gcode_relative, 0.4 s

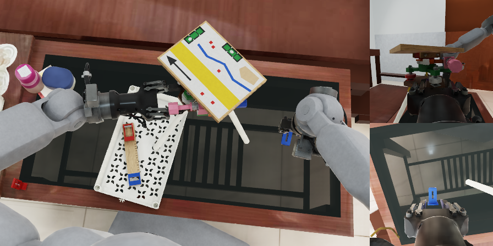R 535 -142 49, 15 3 -99, -20 98 0, 41. L 435 132 261, 53 -84 -6, -84 -54 2, 48. Camera 120 -5 1193, 26 12 -96, 43 -90 0

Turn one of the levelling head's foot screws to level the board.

T1 G91 G1 X0.0 Y0.0 Z0.0 A0.0 B0.0 C0.0 S41.6
T2 G91 G1 X0.4 Y0.9 Z0.4 A-0.1 B0.0 C0.1 S43.5
